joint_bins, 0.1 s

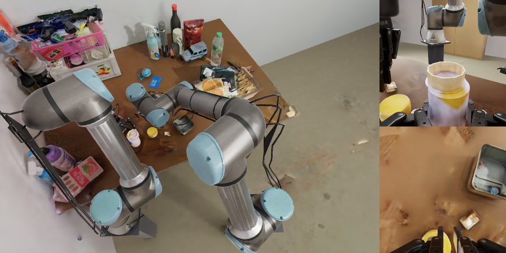R joints 130 -61 94 -120 -99 -100, 419 164 54, 5 -15 -99, -65 -76 8, 18. L joints -56 -121 -109 -107 71 -8, 353 279 43, -55 -75 -37, -81 59 0, 52. Camera -152 8 1055, 49 -1 -87, -2 -100 0

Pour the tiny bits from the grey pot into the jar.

130 130 126 136 110 143 53 128 128 128 128 128 128 37
